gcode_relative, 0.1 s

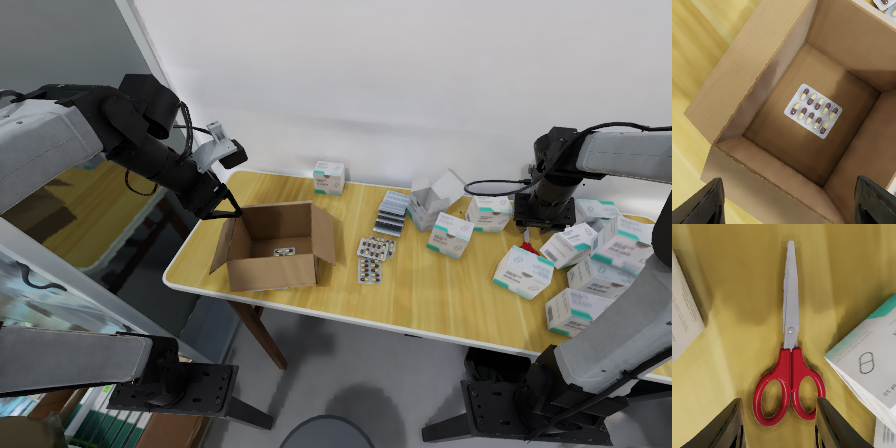R 347 -411 70, 15 -26 -96, -30 -93 20, 36. L 279 236 204, 30 -37 -88, -74 -67 2, 65. Camera -75 -2 570, 64 6 -76, 6 -100 -3

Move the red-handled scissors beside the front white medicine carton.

T1 G91 G1 X0.0 Y0.0 Z0.0 A0.1 B0.1 C0.1 S35.9
T2 G91 G1 X-0.4 Y0.0 Z0.0 A0.0 B0.0 C0.0 S63.9
